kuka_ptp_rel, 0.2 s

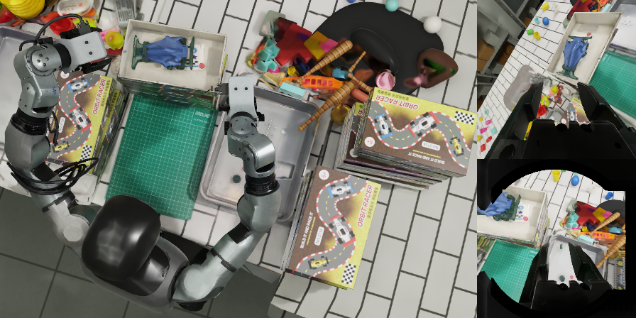R joints -108 -38 26 36 95 85 -32, 407 -51 208, 64 30 -71, 42 -91 -1, 29. L joints -124 77 -67 28 -21 49 -80, 368 247 276, 63 -29 -72, -70 -61 -37, 54. Camera 143 -160 1256, 13 5 -99, 41 -91 0

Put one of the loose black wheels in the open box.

R: PTP_REL {A1 2.74, A2 -3.98, A3 3.14, A4 -5.50, A5 -5.34, A6 2.41, A7 12.08}
R: GRIP(30.0)
L: GRIP(54.6)
